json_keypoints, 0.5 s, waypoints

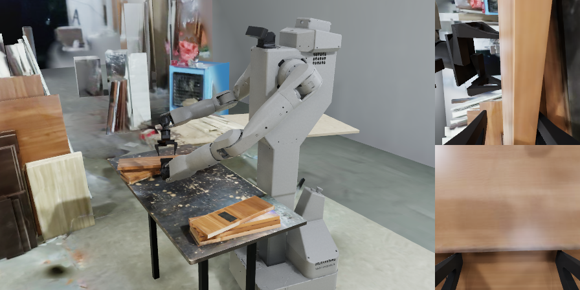R 517 -413 66, 10 51 -86, 98 -20 -1, 89. L 548 -287 70, -18 -98 -13, 3 12 -99, 41. Camera 965 1701 912, -32 -88 -34, -94 34 0
{"right": {"points": [505.9, -474.1, 168.4, 463.7, -402.4, 66.1, 570.8, -423.9, 65.3]}, "left": {"points": [569.5, -169.8, 85.8, 548.9, -283.0, 39.8, 546.8, -290.7, 100.7]}}

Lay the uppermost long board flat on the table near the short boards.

{"right": {"points": [502.7, -487.7, 175.6, 459.7, -415.2, 74.2, 567.1, -435.1, 73.3]}, "left": {"points": [567.4, -169.6, 91.5, 546.2, -284.5, 60.1, 544.9, -288.4, 89.6]}}
